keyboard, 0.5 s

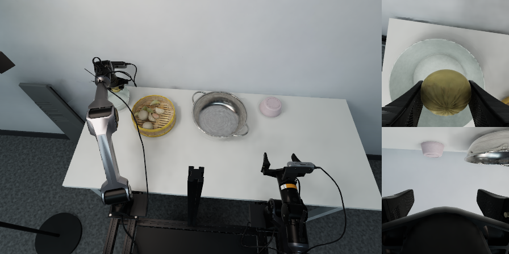R 352 794 346, 6 25 97, -100 4 5, 99. L -370 872 757, -9 94 33, 99 7 8, 49. Camera 981, 1 86 52, 100 -1 0

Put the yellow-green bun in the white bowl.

L> a9 f64 w12 k2 e2 x11
